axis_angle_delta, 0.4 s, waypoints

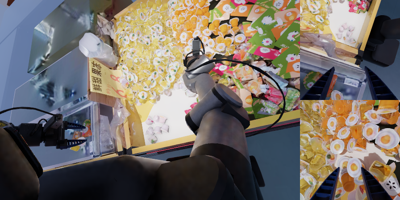R 569 -212 63, 70 1 -71, -24 -94 -25, 47. L 242 319 377, -4 -46 -89, -91 -36 23, 66. Camera 75 -272 853, 37 41 -84, -17 -86 -49

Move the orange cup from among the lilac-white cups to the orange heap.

right position: 0.0 0.0 0.0; rotation: -0.82 0.00 0.57 0.2; gripper: 4.9
left position: -1.8 11.1 1.3; rotation: 0.20 -0.69 -0.70 26.5; gripper: 6.7
